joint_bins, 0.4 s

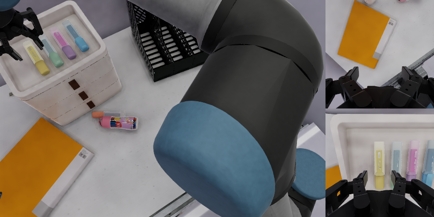R joints -156 -55 54 -88 -90 20, 614 120 301, 0 0 -100, 8 -100 0, 48. L joints -203 -116 115 -88 -90 17, 330 307 324, -2 1 -100, -65 -76 0, 85. Camera 152 7 744, 30 -20 -93, -53 -85 1

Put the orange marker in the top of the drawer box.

125 107 159 114 132 97 144 128 128 128 128 128 128 255
